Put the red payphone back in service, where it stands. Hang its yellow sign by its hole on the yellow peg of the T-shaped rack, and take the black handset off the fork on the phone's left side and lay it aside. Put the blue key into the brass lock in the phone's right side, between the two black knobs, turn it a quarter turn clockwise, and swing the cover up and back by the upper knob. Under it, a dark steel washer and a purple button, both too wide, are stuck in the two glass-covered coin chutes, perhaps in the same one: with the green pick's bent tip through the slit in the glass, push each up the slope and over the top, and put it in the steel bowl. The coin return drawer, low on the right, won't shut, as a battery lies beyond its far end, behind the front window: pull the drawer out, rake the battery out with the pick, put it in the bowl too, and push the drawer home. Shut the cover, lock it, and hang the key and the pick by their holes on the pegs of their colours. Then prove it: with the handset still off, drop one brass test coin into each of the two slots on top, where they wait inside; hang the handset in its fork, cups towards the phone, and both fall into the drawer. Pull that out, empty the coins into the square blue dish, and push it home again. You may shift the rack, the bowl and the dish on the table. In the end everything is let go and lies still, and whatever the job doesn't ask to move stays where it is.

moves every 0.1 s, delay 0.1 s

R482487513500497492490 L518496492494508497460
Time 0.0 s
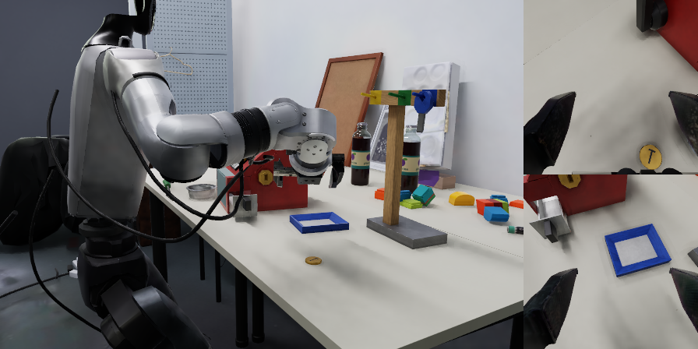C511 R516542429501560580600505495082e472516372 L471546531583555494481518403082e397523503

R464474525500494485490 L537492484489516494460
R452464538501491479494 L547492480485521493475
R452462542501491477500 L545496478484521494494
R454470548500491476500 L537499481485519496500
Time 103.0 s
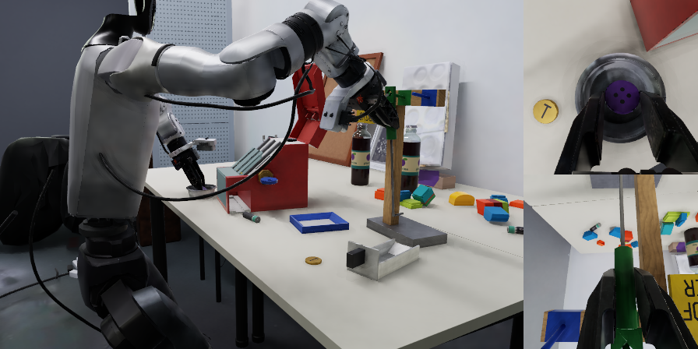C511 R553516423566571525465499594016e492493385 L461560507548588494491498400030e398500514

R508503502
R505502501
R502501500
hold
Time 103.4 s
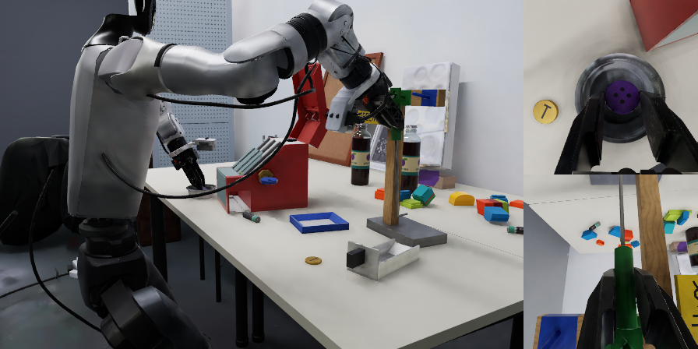C511 R556516424566571525465499594016e493492387 L461560507548588494491498400030e398500514

hold
hold
R500501500500500499522 L500500500500500500514
R500501500500500499522 L500500500500500500514
R500501500500500500517 L500500500500500500509
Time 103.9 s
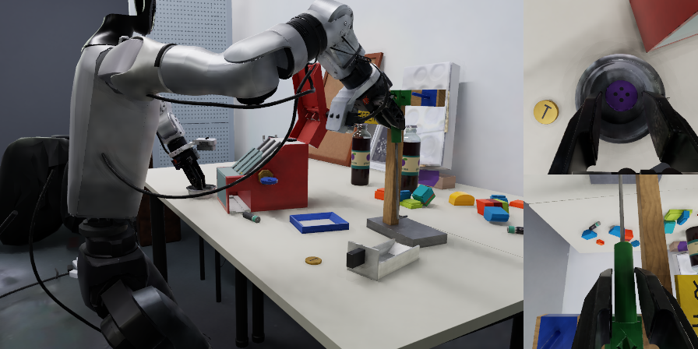C511 R556516424566570525465499594027e493492387 L461560507548588494491498400038e398500514

hold
hold
hold
hold
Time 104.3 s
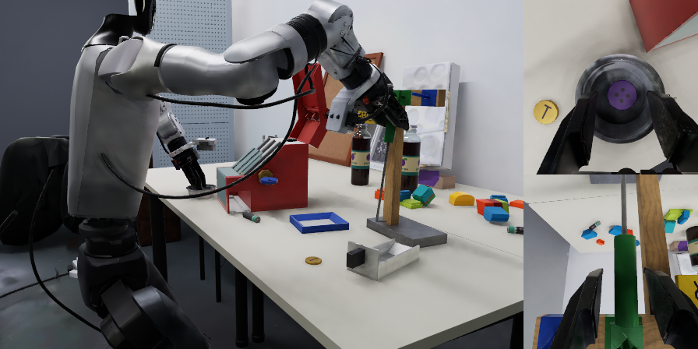C511 R556516424566570525465499594037e493492387 L461560507548588494491498400043e398500514

hold
hold
R486488495 L498482499499500499500
R473476491500501501500 L496463498499500498500
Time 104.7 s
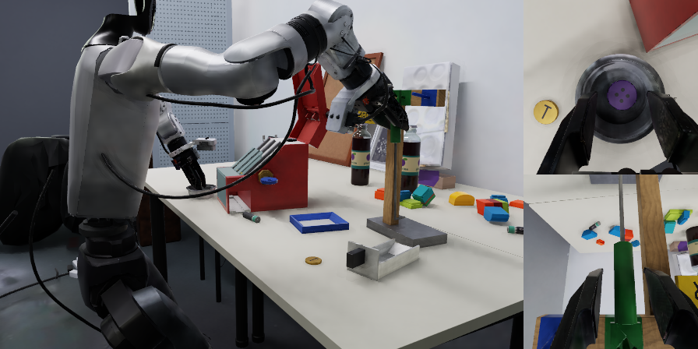C511 R556516424566570525465499594037e493492387 L461560507548588494491498400043e398500514

R463489502506506513500 L516449487494502488500
R460510515510511525500 L539442478491504477500
R460527521513515533500 L547444473488509474500
R460534520512517536500 L544449471487513477500
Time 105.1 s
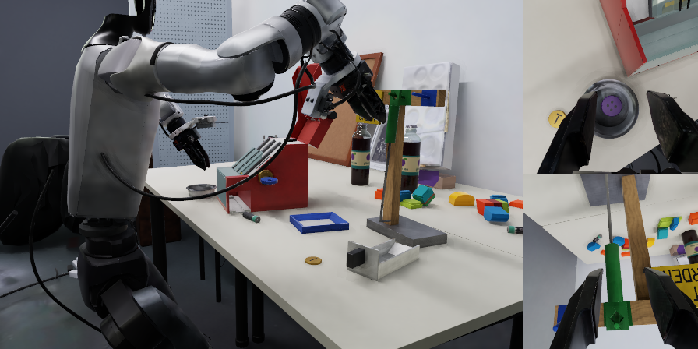C511 R544514424557579522476490597037e491492384 L466544503560579488488494401043e396493513

R461534520512517536500 L544453472488519482500
R461533520512517536500e500505499 L543457473489522487500
R462531520512518535500e499503498 L544464477493525492500
R462532519511518535500 L541479477495528499500
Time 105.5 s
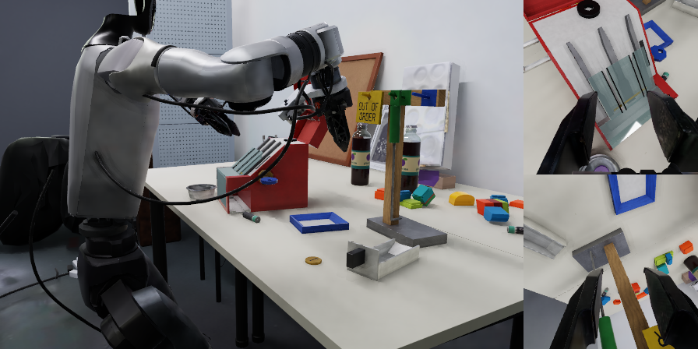C511 R531526430525594524505474596037e492495385 L485520491574555461458493409043e407489516

R462532521511518535500 L542504486505528510500
R462531521511518535500 L550505496513526509500
R463528521511519535500 L550512506514518507500
R464527521512519534500e497512499 L547519513514512506500
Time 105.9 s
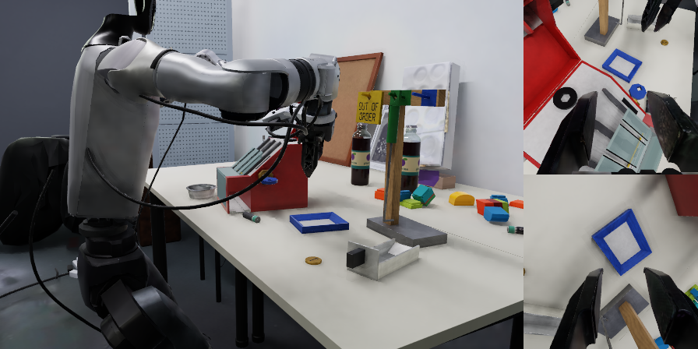C511 R518538436492594534538472588037e491499384 L503514481553557438426495432043e433496518

R465526521512518534500e496513499 L528515514509505504500
R464528520511518535500 L513507511505501501500
R465528520511518534500 L502500506
R468525520510518533500 L502495501
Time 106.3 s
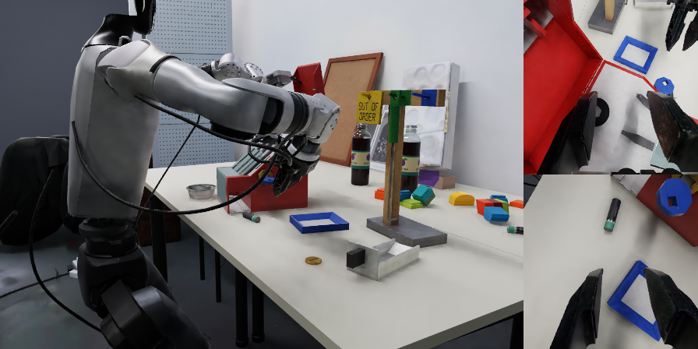C511 R505549443465579550566483573037e489505384 L512520485546565440422497437043e445495514

R473520517509516528500 L502495500
R478517515508514524500 L502495500
R487509509505508514500 L501495500
R495502505503504507500 L501496500
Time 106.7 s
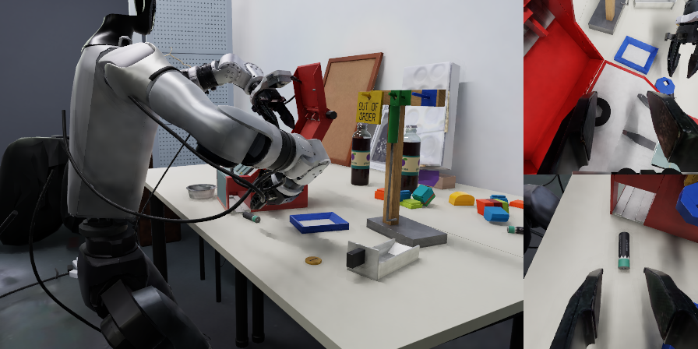C511 R495557448453560564581500559037e486513385 L512520485546565440422498438043e445495514

R499499502501501502500 L501497500
R498499502 L500498500
R498500502 L500500500
R498499502
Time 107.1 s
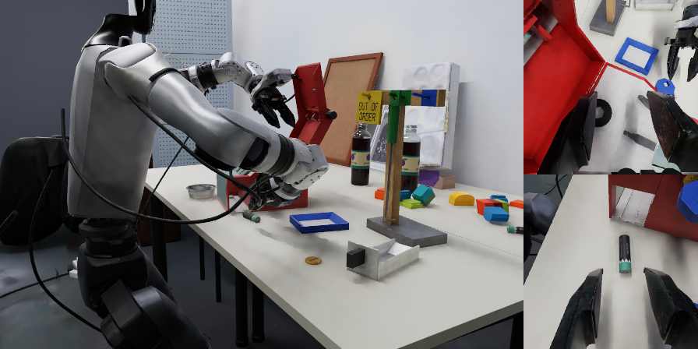C511 R495557449452559566582502558037e485514385 L512519485547565440422498438043e445495514

R499499502
hold
hold
hold
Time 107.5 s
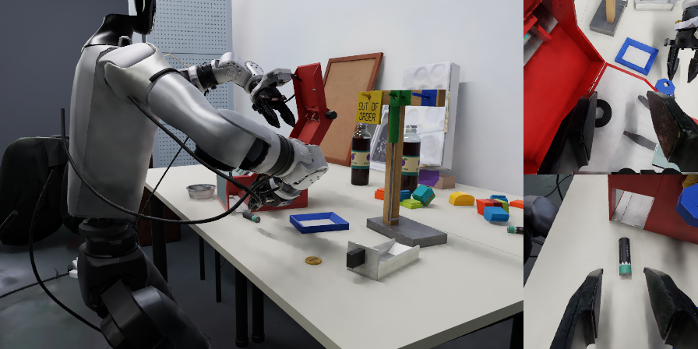C511 R494557449452558566582502558037e485515385 L513519485547565440422498438043e445495514

hold
hold
hold
hold
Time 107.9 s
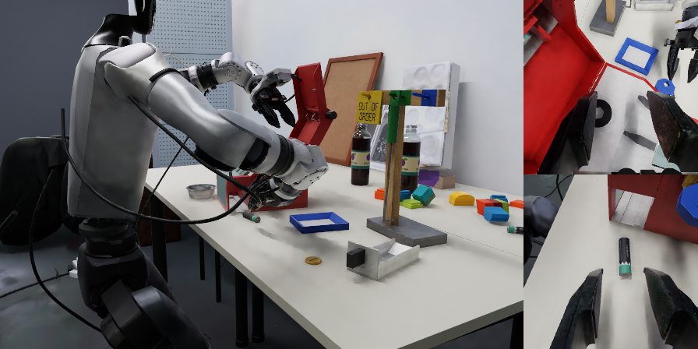C511 R494557449452558566582502557037e485515385 L513519485547565440422498438043e445495514

hold
hold
hold
hold
